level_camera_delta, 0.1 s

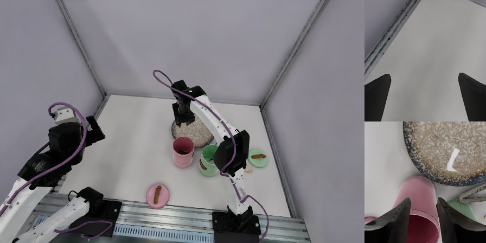R 16 637 498, -10 92 38, 96 0 26, 37. L -375 537 372, -33 32 89, 92 -7 37, 89. Camera 834, 1 78 62, 100 -2 0

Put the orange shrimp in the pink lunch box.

R511544578515538500501 L500500500500500500500
